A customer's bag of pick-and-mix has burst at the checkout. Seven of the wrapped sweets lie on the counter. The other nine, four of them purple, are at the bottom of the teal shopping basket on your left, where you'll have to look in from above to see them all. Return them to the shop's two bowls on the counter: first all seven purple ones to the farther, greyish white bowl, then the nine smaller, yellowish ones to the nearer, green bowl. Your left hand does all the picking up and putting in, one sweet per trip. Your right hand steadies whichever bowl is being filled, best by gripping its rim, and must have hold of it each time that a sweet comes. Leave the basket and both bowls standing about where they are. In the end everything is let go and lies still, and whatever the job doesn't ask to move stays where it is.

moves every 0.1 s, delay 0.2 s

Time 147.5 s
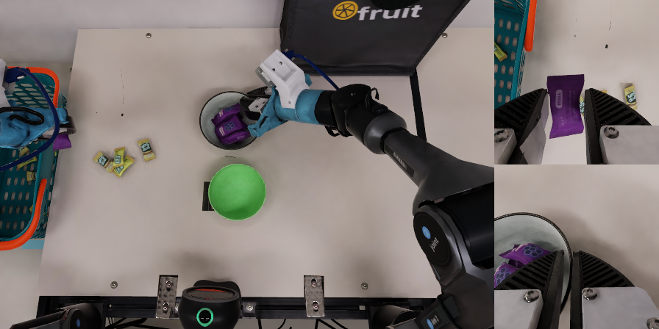C574 R497666335435565539563517576007 L415652313515593533597480515031

L587477521511514493490
L587479522511514493490
L588484521510513493490
L589486520510513493490
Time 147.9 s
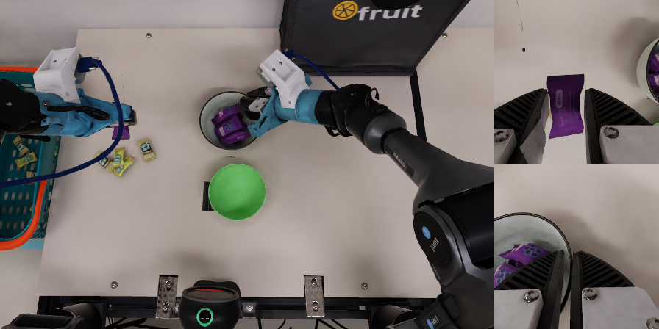C574 R497666335435565539563517576007 L444650318527590534596473495031

L586493517510514493490
L583499515510514494490
L566508510510513496490
L551514507510512499490
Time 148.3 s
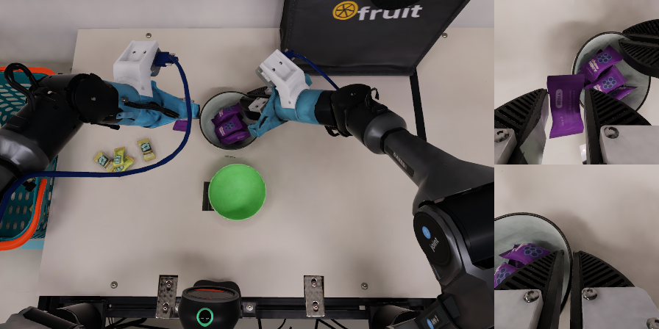C574 R497666335435565539563517576007 L472653322537587533592469477031

L530511505509509500490
L516508503508507500490
L508499503506504499490
L505492504505502499490
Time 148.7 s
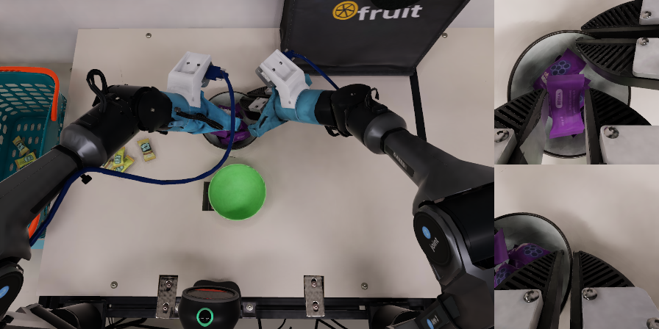C574 R497666335435565539563517576007 L486662322541586532589471464031

L503491503504500499490
L503490503504500499490
L502490503503500499490
L502490503503500499490
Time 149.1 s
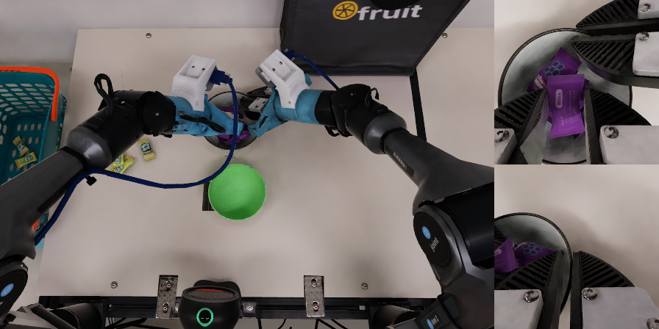C574 R497666335435565539563517576007 L487663322542585533588472461031

L502490503503500499490
L502491503503500499490
L502491503
L502493502
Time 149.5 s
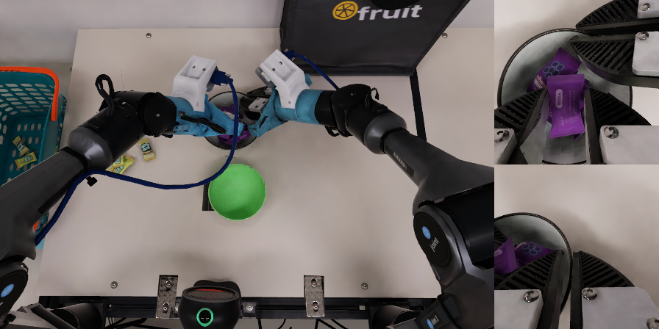C574 R497666335435565539563517576007 L487663322541585533588472461031

L501495501
L501497501
hold
hold
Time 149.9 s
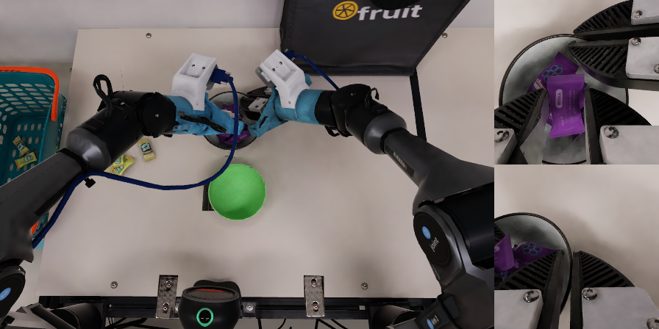C574 R497666335435565539563517576007 L488661323542584535588472460031

hold
L500499500500500499514
L500499500500500499509
L500499500500500500507
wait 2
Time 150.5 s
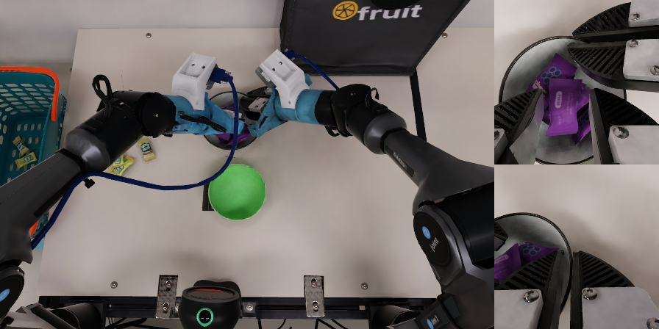C574 R497666335435565539563517576007 L488661323542584535588472461040

hold
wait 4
R500499500500500500518 L498489500496497499500
R500500500500500501518 L496477500493494497500
R500500500500500501513 L482471497489487499500
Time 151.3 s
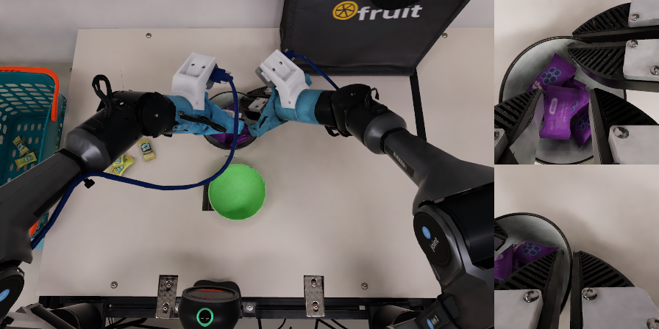C574 R497666335435565539563517576009 L488661323542584535588472461040

L468469495486482501500
R499488501503500501500 L446488489482475506500
R500478502505499501500 L431507483479471511500
R502458501508499502500 L424524479477468514500
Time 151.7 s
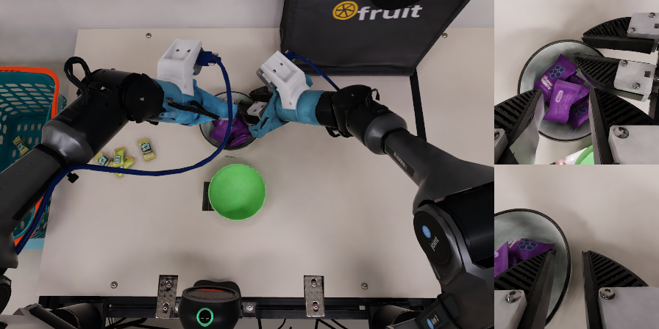C574 R498667335435565539563517576024 L482652322538587531592468477040

R504441500511499503500 L422533476476467516500
R507443490509498502500 L431534476478471514500
R508453481505497501500 L440531478481474513500
R507477460499494498500 L456526482485481510500
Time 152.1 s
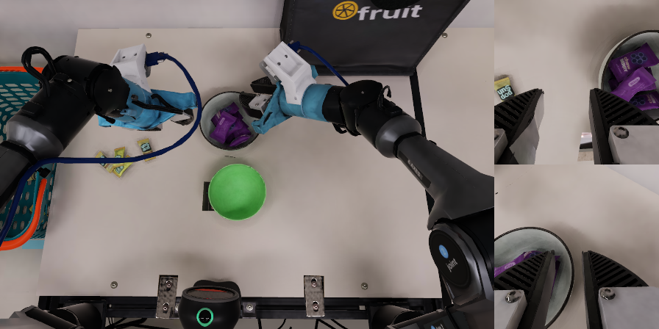C574 R498655335434561544562512577024 L459656317516597520597481516040

R506495445494492495500 L468522485488486508500
R505509434491491493500 L482515489492492505500
R503515431490490493500 L490511491494496503500
R501515438491491494500 L494509493495498502500
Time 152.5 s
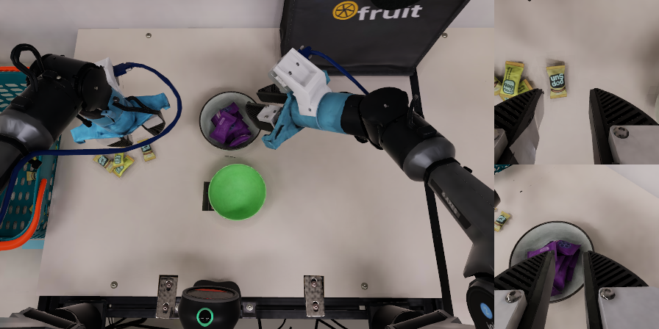C574 R502648322433564539558511581024 L446661314504599510592493538040

R500512447492492495500 L495509493495499501500
R500507463494495496500 L496509493496499501500
R500504473496496497500 L497508494496500501500
R500500485 L497507494497500501500
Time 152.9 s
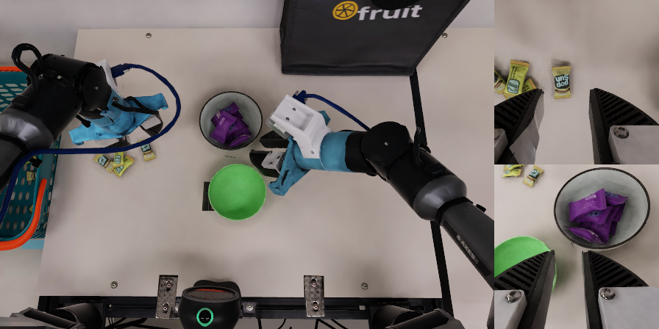C574 R503654303435572525551517584024 L445662313503600509592494540040

R499497493 L498505496
R499496497 L499502498
R498495498
R498495499
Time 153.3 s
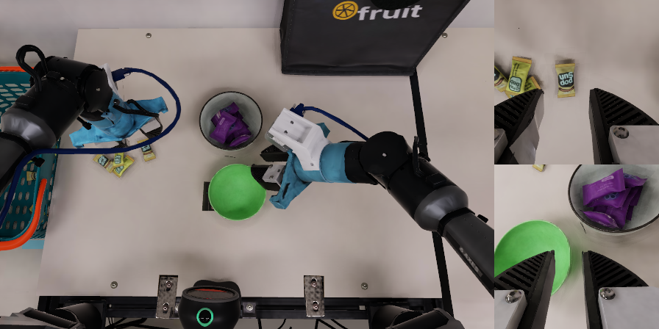C574 R503656298437574521550518585024 L444664312502600506592496540040

R498495499
R499496499
R499497499
hold
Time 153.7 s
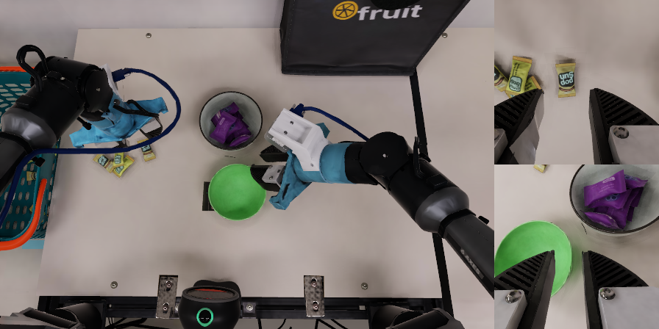C574 R503655298436574521550518585024 L444664312502600506592496540040

hold
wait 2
R497508501501500500508 L499512500498500501493
R494516502501500500508 L498524500497500501493
R491525504501501500505 L499533500496500501500
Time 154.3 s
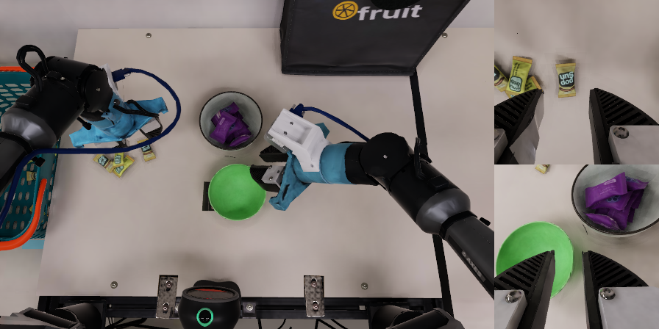C574 R503655297436574521549518585025 L444664312502600506592496540038

R490531507 L499536501497500501500
R492530507 L501528504
R494526506 L501521505
R496521505 L502511505
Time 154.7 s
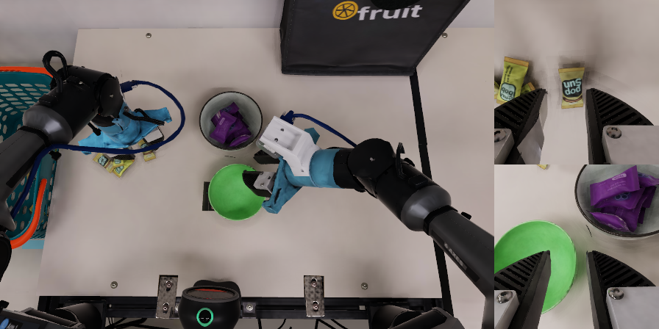C574 R499661297436573521548517586032 L443674310499600499592501540033

R497518504 L501505505
R499513503 L501503504
R501510502 L501503504
R502507502 L501503503
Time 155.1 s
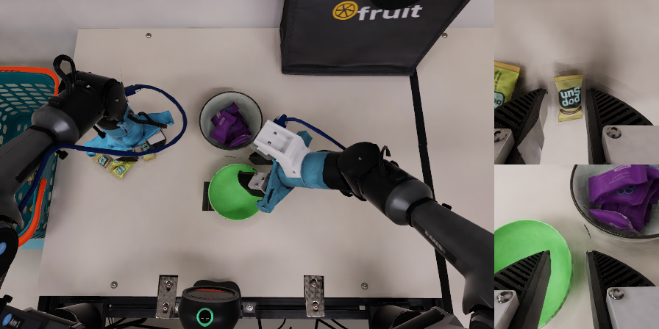C574 R497666298435573522548517586032 L443677310499600499592501540033

R502507501 L501503503
R502507501 L501503503
R502507501 L500503502
R502506501 L500503501
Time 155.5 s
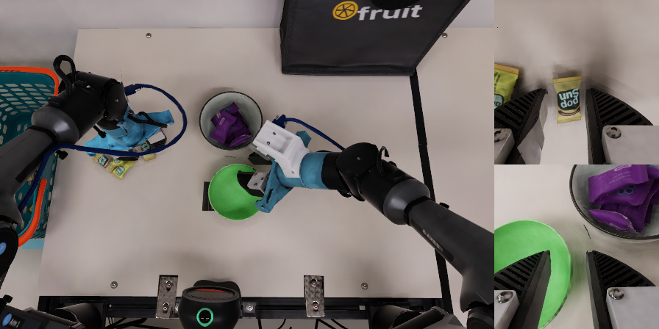C574 R497666299435573522549517586032 L444678311500600500592500540033

R501504500 L500503501
L500503501
L500503501
L500503501
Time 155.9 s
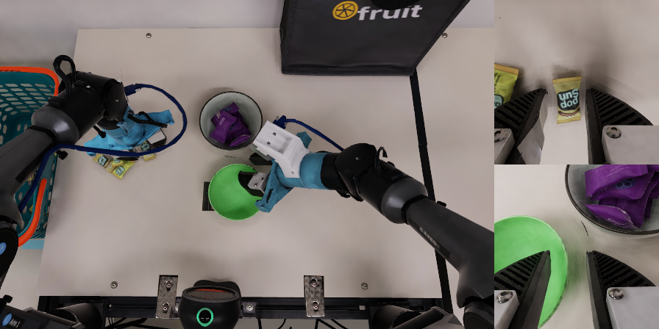C574 R498668299436574522550517585032 L444678311500600500592500540033

R500500500500499500468 L500503501500500500467
R500500500500500500468 L500503501500500500467
R500499500500500500483 L501503500500500499479
R500499500500500500494 L501503500500500500479
